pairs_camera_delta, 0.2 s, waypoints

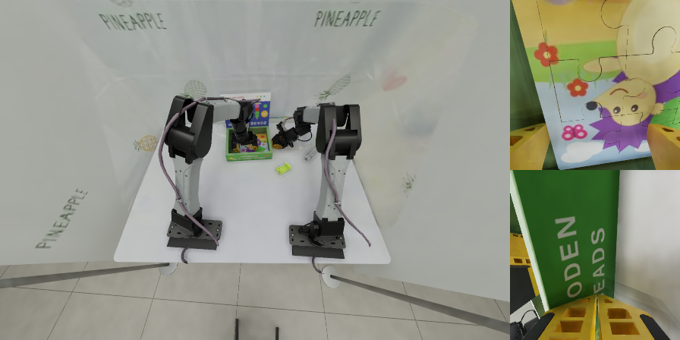R 90 -126 757, -76 37 54, 65 35 68, 0. L -44 -110 752, 15 50 86, 99 -11 -11, 70. Camera 624, -1 -49 -87

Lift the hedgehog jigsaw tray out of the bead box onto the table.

R: position x=-9 y=+1 z=-2 rotation rx=-0.1 ry=+0.0 rz=+0.0 grip=+1 | L: position x=+20 y=-4 z=-7 rotation rx=+0.5 ry=+4.0 rz=+0.1 grip=-1
